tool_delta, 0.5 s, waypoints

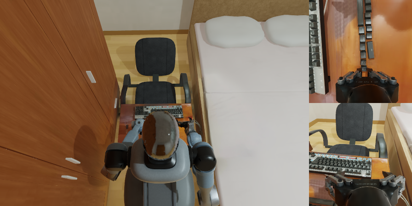R 215 1386 578, -14 60 79, 99 2 16, 104. L -123 1508 506, 0 99 17, 0 17 -99, 14. Camera 1526, -1 89 46, 100 1 0

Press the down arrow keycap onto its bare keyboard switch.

L503483475505501500495
